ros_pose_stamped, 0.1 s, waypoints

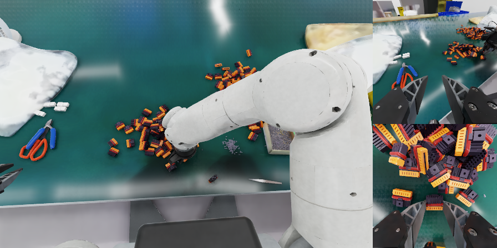R 318 -2 14, 0 0 -100, 66 -75 1, 32. L 251 500 182, 69 -41 -60, -50 -86 2, 31. Camera 85 10 713, 48 -3 -88, -6 -100 0
right_pose: {position: {x: 0.3178, y: -0.0024, z: 0.0144}, orientation: {x: 0.935, y: 0.354, z: 0.001, w: 0.002}}
right_gripper: {position: 0.0323}
left_pose: {position: {x: 0.2512, y: 0.5002, z: 0.1824}, orientation: {x: 0.865, y: -0.230, z: 0.429, w: 0.123}}
left_gripper: {position: 0.0309}

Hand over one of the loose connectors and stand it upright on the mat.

right_pose: {position: {x: 0.3174, y: -0.0017, z: 0.0326}, orientation: {x: 0.935, y: 0.355, z: 0.001, w: 0.001}}
right_gripper: {position: 0.0249}
left_pose: {position: {x: 0.2518, y: 0.5006, z: 0.1833}, orientation: {x: 0.864, y: -0.231, z: 0.430, w: 0.122}}
left_gripper: {position: 0.0306}
